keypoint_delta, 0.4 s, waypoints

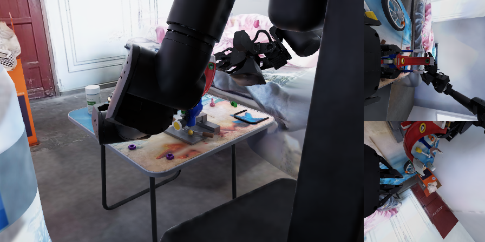R 105 260 1088, -83 22 51, 18 -77 62, 17. L -7 329 915, 71 7 70, 70 0 -71, 41. Camera 461, 0 40 92, 100 0 0

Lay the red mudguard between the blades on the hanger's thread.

R500500500499504497501497503 L500501498471500530529500471
